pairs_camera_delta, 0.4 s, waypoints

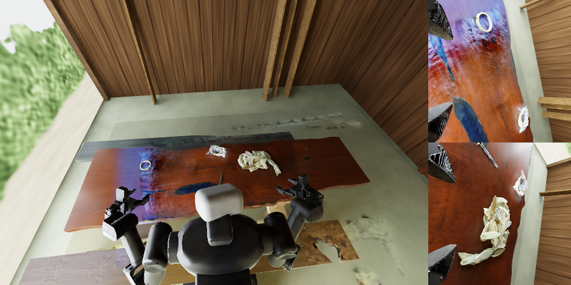R 440 259 1156, -36 -18 92, 90 -33 28, 92. L -450 309 1118, 24 -24 94, 95 25 -18, 92. Camera 1306, -2 -63 -78

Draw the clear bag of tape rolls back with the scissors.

R: position x=-17 y=+0 z=+8 rotation rx=-0.4 ry=+1.0 rz=+1.2
